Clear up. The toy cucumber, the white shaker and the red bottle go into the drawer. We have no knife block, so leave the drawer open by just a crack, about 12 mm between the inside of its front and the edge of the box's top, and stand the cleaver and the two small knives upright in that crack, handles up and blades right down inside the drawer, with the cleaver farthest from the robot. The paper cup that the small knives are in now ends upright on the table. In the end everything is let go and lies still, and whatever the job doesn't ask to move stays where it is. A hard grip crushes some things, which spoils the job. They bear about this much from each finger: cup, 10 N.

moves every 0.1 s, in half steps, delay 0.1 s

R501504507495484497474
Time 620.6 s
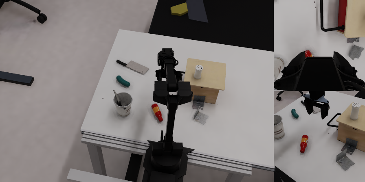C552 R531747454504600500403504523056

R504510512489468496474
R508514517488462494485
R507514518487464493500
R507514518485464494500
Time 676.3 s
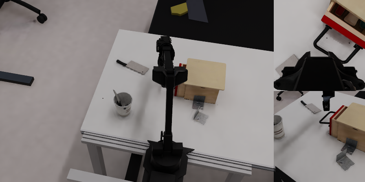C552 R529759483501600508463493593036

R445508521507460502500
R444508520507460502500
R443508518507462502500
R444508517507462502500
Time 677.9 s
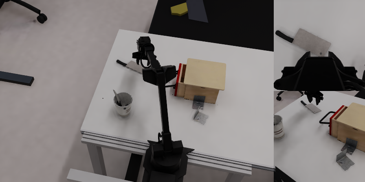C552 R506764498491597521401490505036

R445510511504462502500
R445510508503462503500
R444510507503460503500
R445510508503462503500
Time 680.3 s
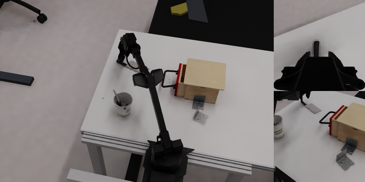C552 R483769510476596517445501417036

R488500494
R496502498
hold
hold
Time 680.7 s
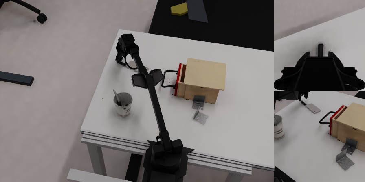C552 R481769510475596516446500416036

hold
R507514502
R514530501
R516538500
R510532500
R506526501
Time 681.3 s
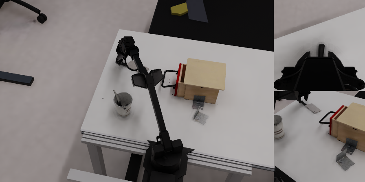C552 R481773509474595516447500415036

R507528499
R507522499
R507514499
R506508501500500500465
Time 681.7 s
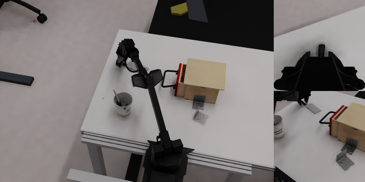C552 R481776509475595516447500415036

R507506502500500500465
R506506501497502500479
R504504499497500500488
R504506499500500500488
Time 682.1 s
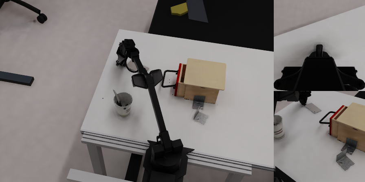C552 R481777510474595516447500415013

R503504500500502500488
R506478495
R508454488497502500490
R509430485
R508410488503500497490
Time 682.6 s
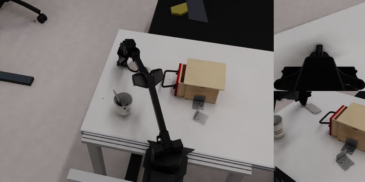C552 R482775508475596514447498415013

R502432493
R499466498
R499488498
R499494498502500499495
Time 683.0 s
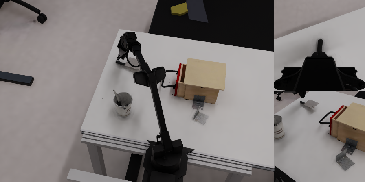C552 R483764507474595516447500415003

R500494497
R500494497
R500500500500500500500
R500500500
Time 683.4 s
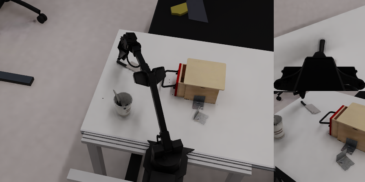C552 R483765506475596515447499415000

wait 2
R494506502500500497534
R488514504499500496534
R491516505497502493525
R494520505497502493506
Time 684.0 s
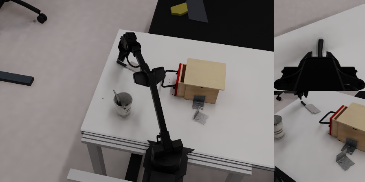C552 R484766507477596515445500417031

R491526502498500494500
R490528500496500495500
R490530500
R492530499500496500500
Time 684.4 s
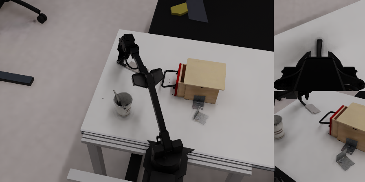C552 R483771508480597513444500417034

R493528498
R493520501
R493520498
R493514498
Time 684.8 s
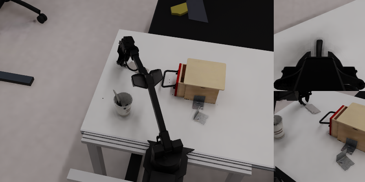C552 R483774508481597513443500418034

R493514498
R492516499
R492518496
R492514496
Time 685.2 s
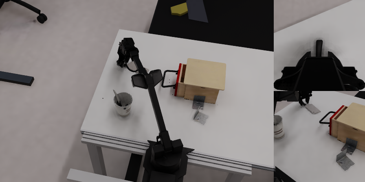C552 R483776508481597513443500418034

R493512498
R492508499
R493506498
R492504499
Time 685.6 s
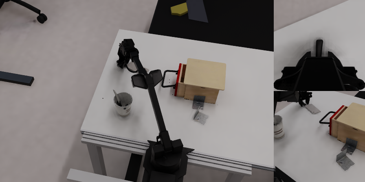C552 R483777508481597513443499418034

R492504499
R493504498
R493504498
R494504499
R496502498
R496504498
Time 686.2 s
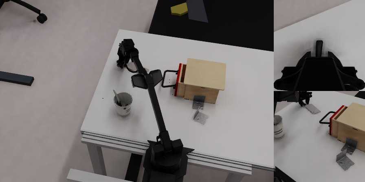C552 R483777508481597513444500417034

R496504498
hold
R497506497
R499510496
R499510496497498500466
R501508494497498500466
R502508496497500500480
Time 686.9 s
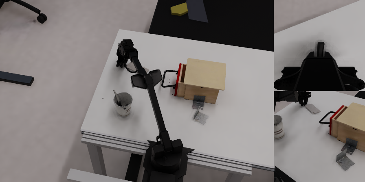C552 R482777508480597514445501416017

R507508499497502500488
R507508499497502500488
R507508497497502500488
R507506499
R506506498
R504504499
R502504499
R500504497
hold
R500504497
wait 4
R502488496
R502474493
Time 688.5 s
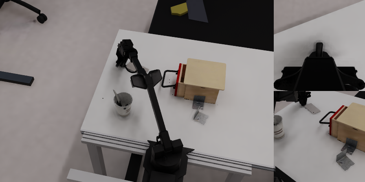C552 R482777508480597514445501416013

R505456493
R503440497502502499490
R504422499506502501490
R505408503511500501490
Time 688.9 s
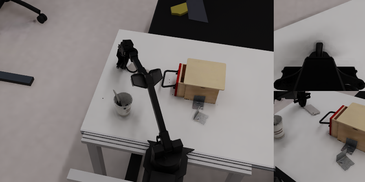C552 R483776504481598509445497416013

R503422507511500501490
R502446512511500501490
R502466512508500501490
R502470509506502501490
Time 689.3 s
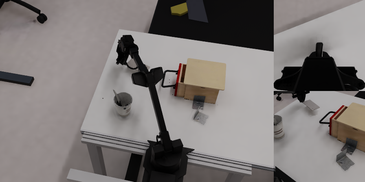C552 R483769504481598510445498416013

R502468512508502501490
R502468512508500501490
R502474509506500501490
R501484507
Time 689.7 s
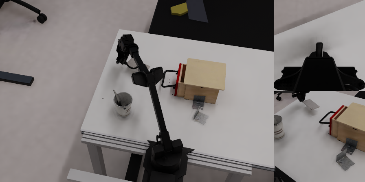C552 R483768504481598511445498416013

R502488506
R501494504
hold
hold
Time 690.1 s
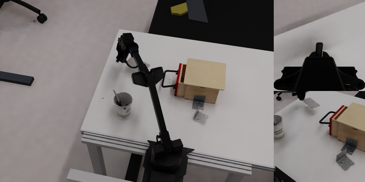C552 R483766505481597512445499416013

hold
hold
R510492497512512496490
R519482492524522491490
R524468488528524490490
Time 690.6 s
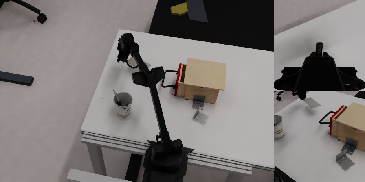C552 R485766505484597518440505420013

R521462488529524492490
R521464488529524492490
R519468485526524491490
R517470483526524491490
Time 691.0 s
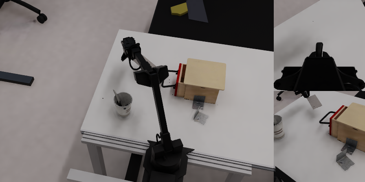C552 R493759504498592540426525438013

R517470483526522491490
R517472483525520490490
R517472483525522490490
R520474484525524490490
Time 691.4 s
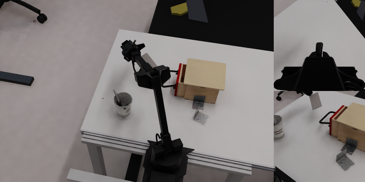C552 R500753502515582555418541461013

R519476482522522490490
R520476484522522490490
R520476484524522488490
R520476484524522488490
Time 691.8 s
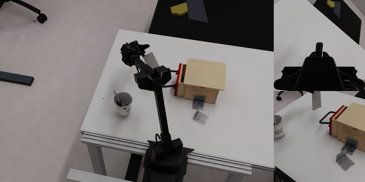C552 R506747500532569565416552487013

R520478481524524488490
R522478482524524488490
R522480482522522490490
R520484484521524488490
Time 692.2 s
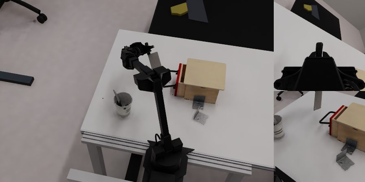C552 R513741497550552569420558514013

R523488484520524486490
R523486487521524488490
R528482487522526490490
R528482487522526490490
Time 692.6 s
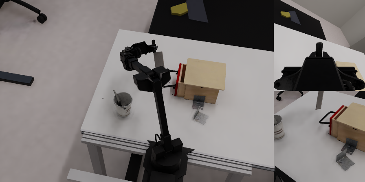C552 R519735494567535565430559541013

R528482487522526490490
R528482487524526488490
R530480489524526488490
R531482490522528490490
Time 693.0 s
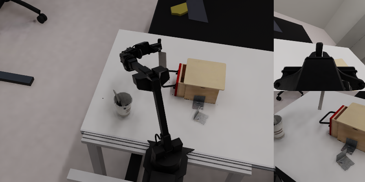C552 R525730490581519556444554563013

R532482489524528488490
R531482488524528488490
R531482488522528490490
R532482489522528490490
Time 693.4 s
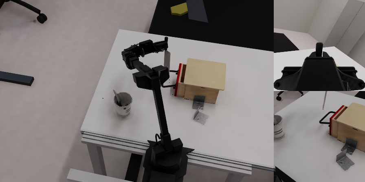C552 R531725487592503540463544582013

R532484489522528490490
R534486488522528490490
R537488488524528488490
R537492488524528488490
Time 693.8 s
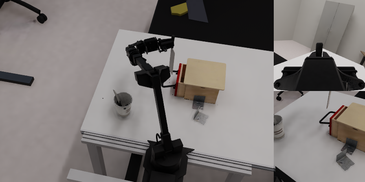C552 R537720484597490520483529594013

R538498487522528490490
R537502488521528491490
R531504490518524493490
R526506491515518493490
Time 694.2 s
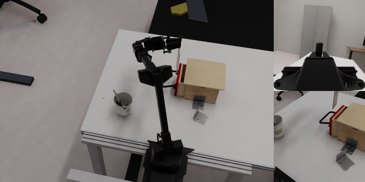C552 R543718481598482499504512599013

R522506495511514494490
R517506496507512497490
R516506495509512495490
R515506493509512495490
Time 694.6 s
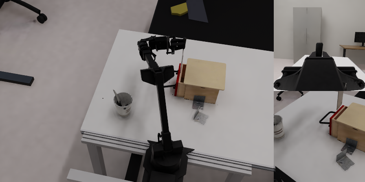C552 R546718480597479487514503599013

R516506495507510497490
R513506497506508498490
R507504499
R501504502
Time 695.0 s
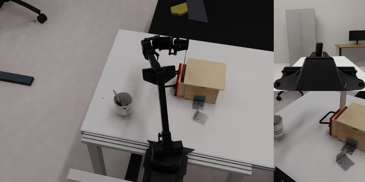C552 R549719479595478480520497598013

R498504501
R498504501
R498504501
hold
hold
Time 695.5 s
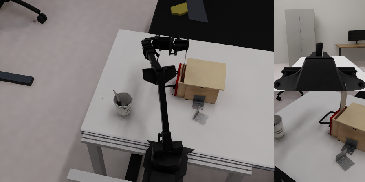C552 R549719479595478479520497598013

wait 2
R502506499496504501490
R503510497494508502490
R504522499496506501490
R504532499
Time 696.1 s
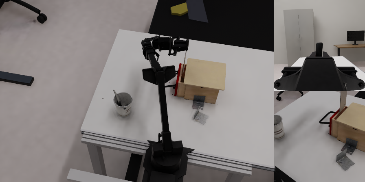C552 R549720479595477478522497597013

R504538499
R503540497
R505552503501502504490
R506558508502500506490
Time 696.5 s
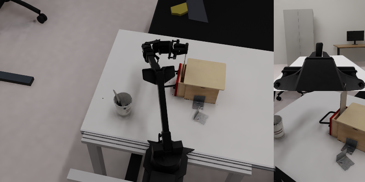C552 R549726479595477478522497597013

R508564509
R506554508
R504546505497500505490
R504530502
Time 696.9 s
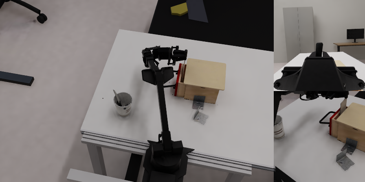C552 R549736480595478477523497597013

R504522502
R503524503
R504526502
R504524502
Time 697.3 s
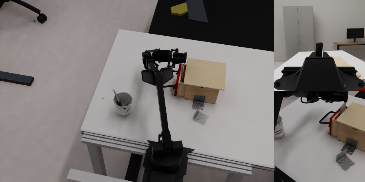C552 R549740481595478477523497597013

R504520502
R504520502
R504522502
R504516502
